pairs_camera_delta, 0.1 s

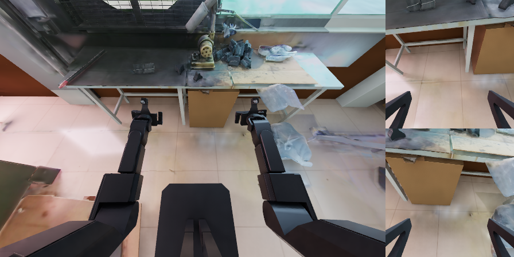R 298 -88 636, 10 -47 88, 99 -5 -13, 99. L -234 -84 639, -8 -46 89, 99 5 11, 99. Base. Camera 655, 0 -49 -87

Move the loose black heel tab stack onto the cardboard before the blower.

L: position x=+0 y=+0 z=+0 | base forward=+10 left=-2 turn_left=+0.0
